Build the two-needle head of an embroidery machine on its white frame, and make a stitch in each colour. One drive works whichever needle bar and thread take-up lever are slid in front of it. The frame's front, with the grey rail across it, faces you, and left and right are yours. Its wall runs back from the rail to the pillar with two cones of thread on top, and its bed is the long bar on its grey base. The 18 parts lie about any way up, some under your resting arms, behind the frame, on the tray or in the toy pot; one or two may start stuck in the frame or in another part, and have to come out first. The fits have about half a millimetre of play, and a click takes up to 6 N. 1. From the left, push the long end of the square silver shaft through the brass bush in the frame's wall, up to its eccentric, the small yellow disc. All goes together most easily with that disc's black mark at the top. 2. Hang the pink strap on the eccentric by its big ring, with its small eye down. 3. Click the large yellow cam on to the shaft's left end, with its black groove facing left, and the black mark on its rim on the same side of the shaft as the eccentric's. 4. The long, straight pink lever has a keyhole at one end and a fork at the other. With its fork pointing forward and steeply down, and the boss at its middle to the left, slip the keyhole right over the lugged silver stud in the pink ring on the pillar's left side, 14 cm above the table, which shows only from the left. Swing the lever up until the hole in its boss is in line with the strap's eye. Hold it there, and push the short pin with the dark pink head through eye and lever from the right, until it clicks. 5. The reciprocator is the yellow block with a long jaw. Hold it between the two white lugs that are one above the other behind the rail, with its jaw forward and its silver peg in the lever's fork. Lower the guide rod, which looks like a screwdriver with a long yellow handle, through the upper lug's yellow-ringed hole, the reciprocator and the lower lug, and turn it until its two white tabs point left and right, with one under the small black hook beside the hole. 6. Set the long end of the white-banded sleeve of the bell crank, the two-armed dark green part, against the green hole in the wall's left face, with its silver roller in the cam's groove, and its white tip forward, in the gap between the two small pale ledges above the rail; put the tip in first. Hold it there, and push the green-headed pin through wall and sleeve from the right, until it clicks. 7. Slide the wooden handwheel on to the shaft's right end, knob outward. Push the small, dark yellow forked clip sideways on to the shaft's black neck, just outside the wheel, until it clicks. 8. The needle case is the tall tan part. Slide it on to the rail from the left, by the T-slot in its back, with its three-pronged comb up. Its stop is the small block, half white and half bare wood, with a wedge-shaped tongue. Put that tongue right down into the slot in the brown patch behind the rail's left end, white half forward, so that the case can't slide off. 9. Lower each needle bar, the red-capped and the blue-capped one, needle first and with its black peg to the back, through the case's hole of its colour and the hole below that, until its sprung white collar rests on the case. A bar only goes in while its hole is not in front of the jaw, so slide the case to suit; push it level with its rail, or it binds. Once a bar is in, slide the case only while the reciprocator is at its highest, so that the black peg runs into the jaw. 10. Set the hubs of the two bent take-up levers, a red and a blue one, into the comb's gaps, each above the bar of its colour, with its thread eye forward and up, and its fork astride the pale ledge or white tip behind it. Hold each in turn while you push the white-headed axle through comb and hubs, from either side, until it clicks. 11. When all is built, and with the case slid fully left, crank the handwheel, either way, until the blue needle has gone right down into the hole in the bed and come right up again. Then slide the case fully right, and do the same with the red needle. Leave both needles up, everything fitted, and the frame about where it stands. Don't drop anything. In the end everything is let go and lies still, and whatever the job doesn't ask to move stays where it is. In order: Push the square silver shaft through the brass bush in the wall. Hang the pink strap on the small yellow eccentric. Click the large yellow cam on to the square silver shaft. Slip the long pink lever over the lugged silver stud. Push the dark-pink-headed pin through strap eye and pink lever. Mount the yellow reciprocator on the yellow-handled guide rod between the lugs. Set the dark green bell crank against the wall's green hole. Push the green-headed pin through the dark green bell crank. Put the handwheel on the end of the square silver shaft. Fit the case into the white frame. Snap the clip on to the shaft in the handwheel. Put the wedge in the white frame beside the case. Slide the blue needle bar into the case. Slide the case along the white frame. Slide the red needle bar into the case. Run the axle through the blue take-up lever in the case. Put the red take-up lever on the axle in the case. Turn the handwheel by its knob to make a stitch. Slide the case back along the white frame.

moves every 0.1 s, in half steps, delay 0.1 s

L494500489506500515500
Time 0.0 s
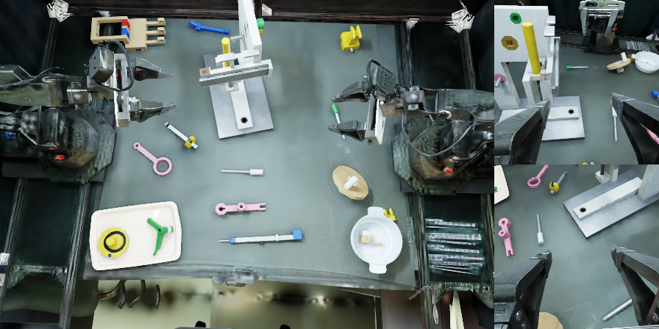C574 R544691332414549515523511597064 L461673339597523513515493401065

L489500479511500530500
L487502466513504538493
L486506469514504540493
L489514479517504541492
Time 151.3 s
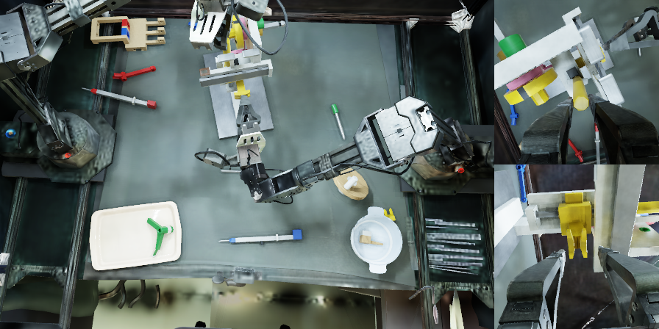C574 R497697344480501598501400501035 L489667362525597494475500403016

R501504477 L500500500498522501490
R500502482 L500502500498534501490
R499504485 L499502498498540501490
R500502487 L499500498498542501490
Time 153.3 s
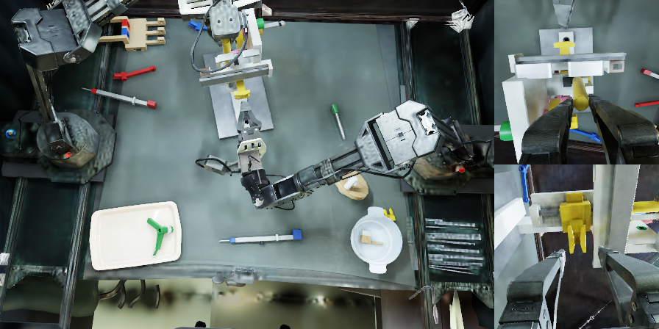C574 R497698341479501598501400501035 L489667361505597475402500481016

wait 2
L499500498501500502515
L500502500501500502515
L500500500500500500512
L496494497
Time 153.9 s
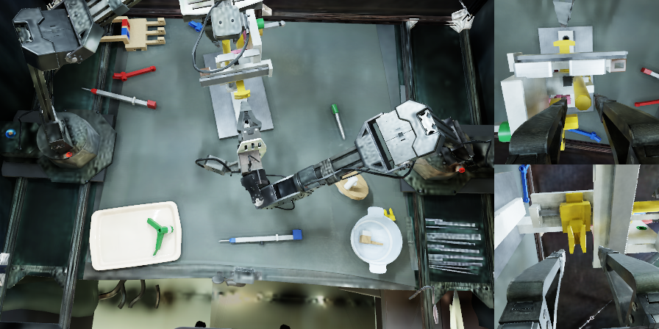C574 R497698341479501598501400501035 L489669362504597475402499480030

L496492497
L498492496
L496492497
L498480501
L497470506
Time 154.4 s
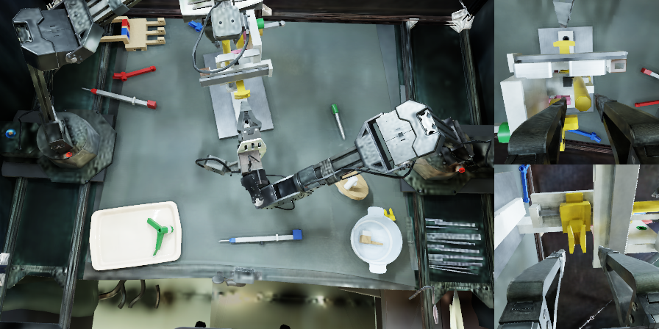C574 R497698341479501598501400501035 L489668362504597475402499481030

L499452514
L500448518
L499466516
L500488513
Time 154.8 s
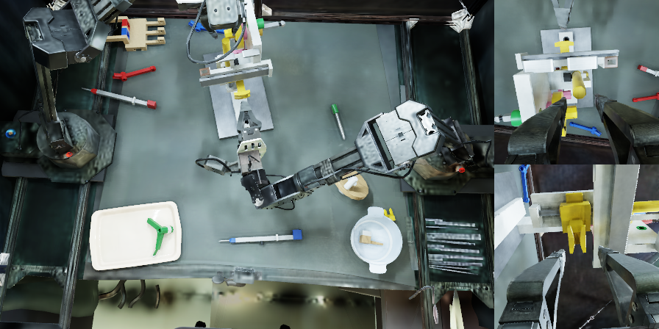C574 R497698341479501598501400501035 L488660362505597475402500483030

L503500510
L503502510
L503504510
L503504510
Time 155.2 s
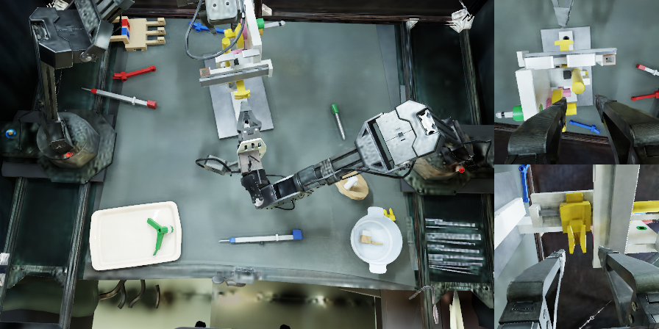C574 R497698341479501598501400501035 L488659363505597475402500482030

L502504508
L500502504
hold
hold
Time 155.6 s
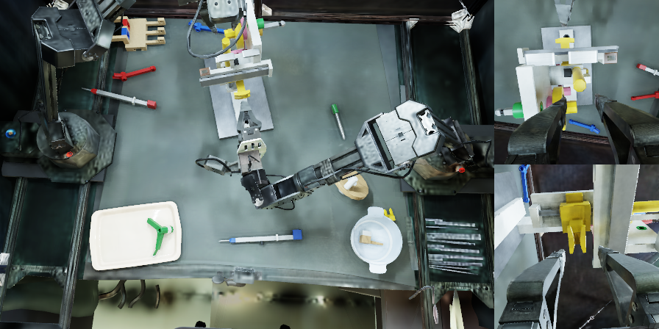C574 R497698341479501598501400501035 L489659364505597475402500481030

hold
L503500471502512499500
L507496440504526498500
L506494429504530500500
L504490414505534497500
L499490412505536497500
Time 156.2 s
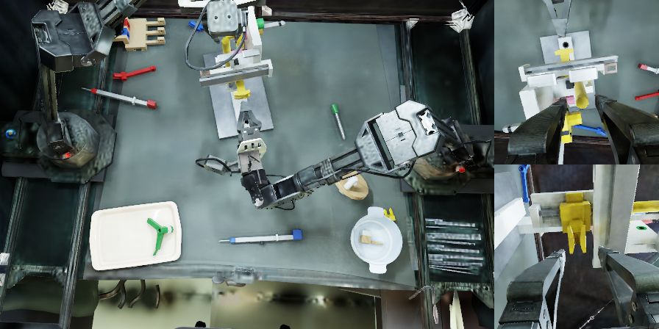C574 R497698341479501598501400501035 L490660357502597476400500492030

L497492427505532497500
L494498424505534497500
L492500421506536499500
L493500431504530500500
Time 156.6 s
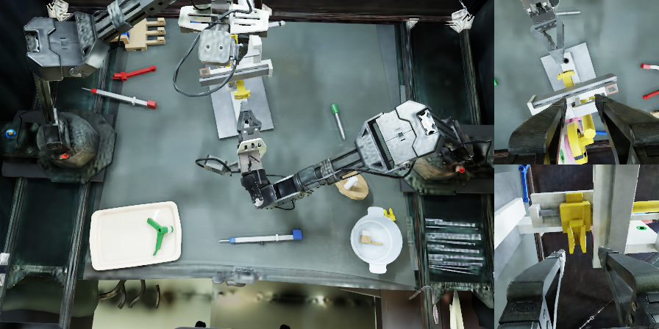C574 R497698341479501598501400501035 L490660343498598479401501513030

L492506425504534500500
L491510423504536500500
L490508435503532501500
L489514431504532503500
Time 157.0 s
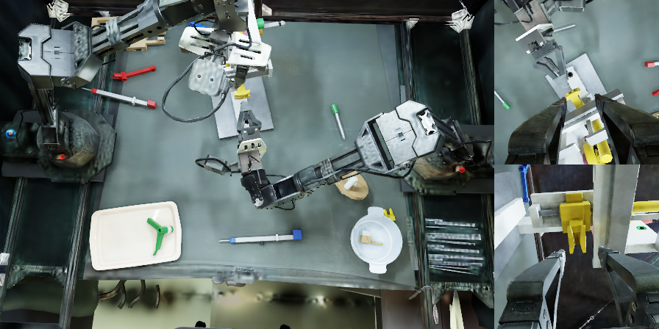C574 R497698341479501598501400501035 L490662331494598482405500532030

L486520431505536504500
L487516441504530503500
L486522435503534505500
L484528431504536507500
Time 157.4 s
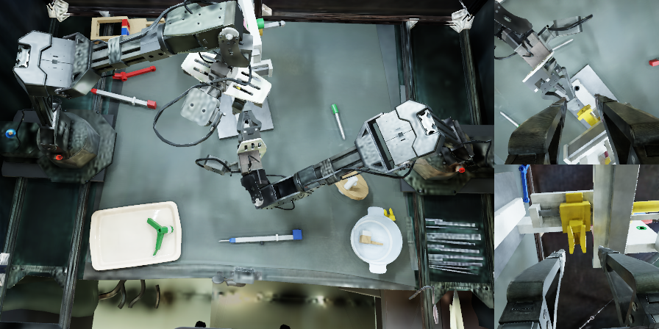C574 R497698341479501598501400501035 L489665322489598485411497546030

L485526442504530507500
L485534438504532507500
L483544439503536510500
L485542447503530510500
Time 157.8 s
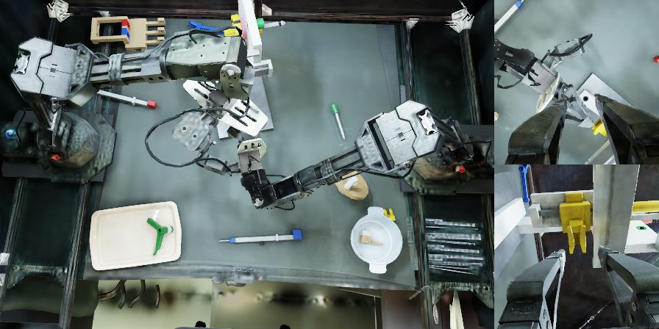C574 R497698341479501598501400501035 L487669313483598488421494561030

L483546441504532512500
L480550441505534513500
L481548447505530513500
L478550446503530514500
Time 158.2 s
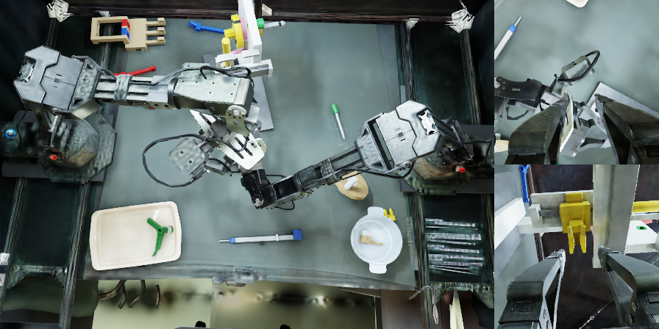C574 R497698341479501598501400501035 L484677302475597494435488575030

L474554446504534516500
L476550454505530513500
L471552450504530516500
L468556449505532518500
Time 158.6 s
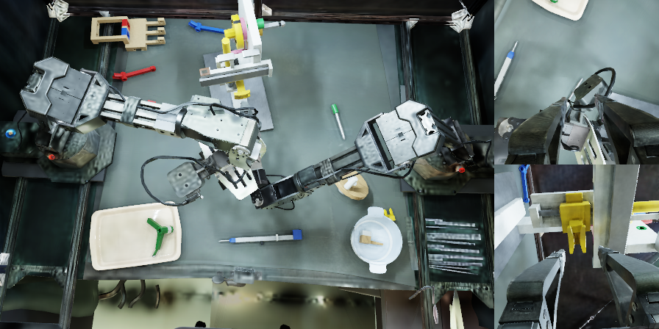C574 R497698341479501598501400501035 L481685294468595500449482584030

L473548458506528515500
L469550458506530515500
L463556456505532518500
L463550461505528518500
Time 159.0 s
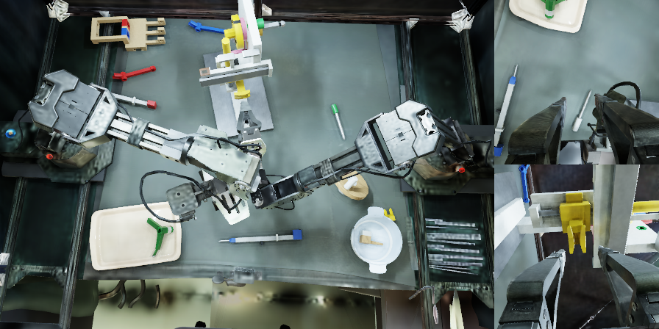C574 R497698341479501598501400501035 L478694287460591508465476591030

L461552460506530520500
L455556463507532521500
L458550468506528520500
L453548466507528521500
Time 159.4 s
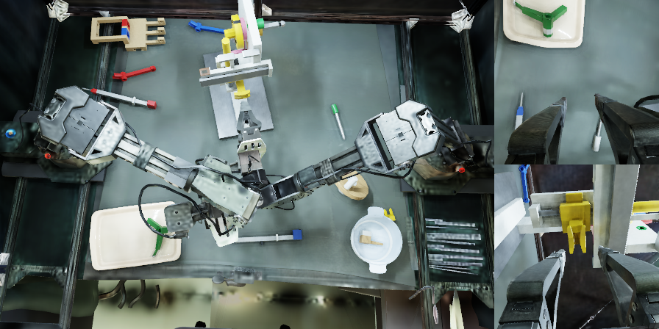C574 R497698341479501598501400501035 L472703281453586517483472594030

L451552467508530523500
L455546474509526520500
L449544473509528520500
L446546474509528525500
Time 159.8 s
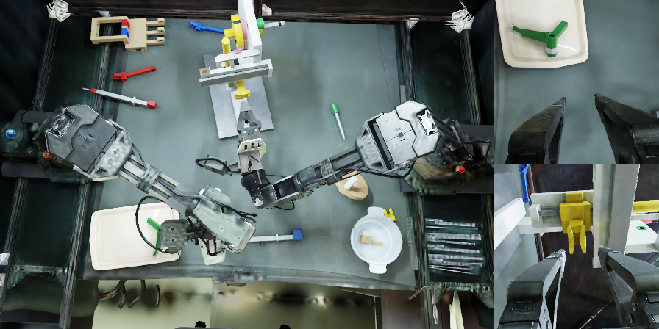C574 R497698341479501598501400501035 L467710276447581526497468595030

L450540479508524523500
L455534483509522520500
L457530487508520519500
L459526488507520517500
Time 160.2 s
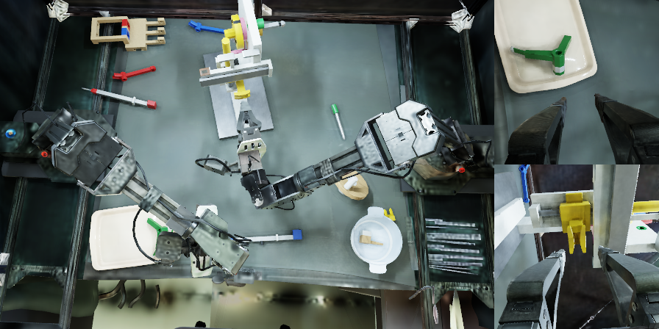C574 R497698341479501598501400501035 L460718272442573536514465593030

L463520490507518514500
L471514493506514511500
L475510495505512509500
L477510499505510509500
